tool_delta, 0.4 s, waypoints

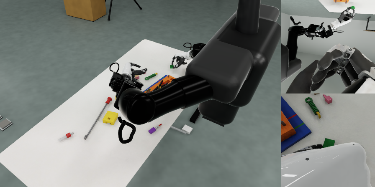R 207 808 1215, -71 69 -11, -15 0 99, 22, tips -36 124 220, -31 163 204, -40 120 158, -60 125 150, -80 130 142. L 9 589 872, 76 10 64, -65 10 75, 42, tips 36 116 224, 30 174 207, 41 123 159, 61 128 151, 82 134 144. Camera 841, 0 65 76, 100 0 0

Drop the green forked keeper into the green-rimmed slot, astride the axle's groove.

R642362544532511446478t500500500 L500500500500500500506t500501500i500500500
